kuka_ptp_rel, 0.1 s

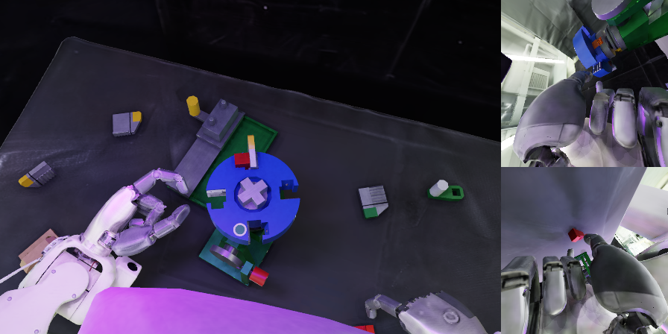R joints 85 -82 -37 112 -106 -16 11, 266 -196 39, -15 48 -86, -95 -31 0, 36, tips -47 -71 200, -43 -113 200, -21 -75 99, -2 -79 92, 15 -87 82. L joints -12 -46 70 108 -72 -17 27, 366 149 189, 34 -94 5, 94 34 -4, 19, tips -43 83 195, -42 109 196, -20 75 102, 0 77 96, 19 83 84. Camera 187 3 796, 38 9 -92, 24 -97 0

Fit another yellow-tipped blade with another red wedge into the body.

R: PTP_REL {A1 -0.26, A2 0.44, A3 -0.12, A4 -0.41, A5 0.09, A6 -0.45, A7 0.06}
R: GRIP(38.0)
L: GRIP(20.8)
